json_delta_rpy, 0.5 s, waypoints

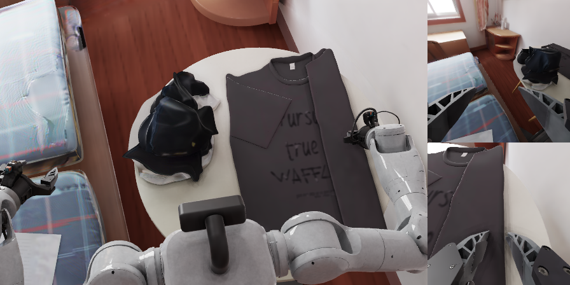R 436 -520 25, 58 0 -82, -1 -100 0, 36. L 358 409 253, 75 -31 -58, -38 -92 -1, 79. Camera -282 49 1500, 46 -7 -89, -15 -99 0

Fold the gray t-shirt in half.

{"right": {"position": {"x": -0.1, "y": -1.6, "z": -11.0}, "rotation": {"roll": -0.2, "pitch": 0.0, "yaw": 0.0}, "grip": 0.45}}
